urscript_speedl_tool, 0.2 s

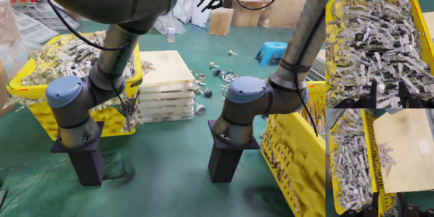R 198 182 1098, -66 73 18, 73 68 -4, 30. L -399 123 925, -3 86 50, 100 2 3, 34. Camera 844, 1 60 80, 100 -1 0

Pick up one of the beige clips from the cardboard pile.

speedl(in_tool([0.114, 0.005, 0.056, 0.55, -0.15, 0.27]), a=5) # right
rq_move(167) # right
speedl(in_tool([0.000, 0.000, 0.000, 0.00, 0.00, 0.00]), a=5) # left
rq_move(152) # left
